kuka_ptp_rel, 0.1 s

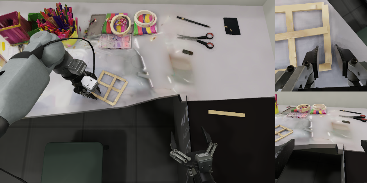R joints -101 77 33 126 11 -10 -5, 421 -199 153, 95 16 -27, 17 -99 0, 100. L joints -10 -72 63 -33 -19 -19 77, 578 117 11, -19 -36 -91, -88 47 0, 24. Camera 322 -13 854, 31 -4 -95, -1 -100 4

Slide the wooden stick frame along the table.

L: GRIP(23.0)
